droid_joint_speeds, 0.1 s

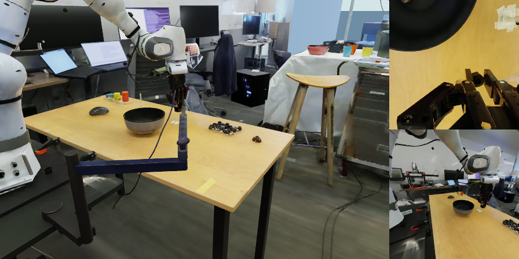R joints 2 27 -22 -110 15 138 59, 605 -198 105, 5 0 -100, 100 5 5, 19. Camera -316 -940 501, 75 53 -39, 58 -81 0

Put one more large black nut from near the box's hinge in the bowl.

[0.12, -0.16, -0.01, -0.24, -0.11, 0.09, 0.03, 1.00]
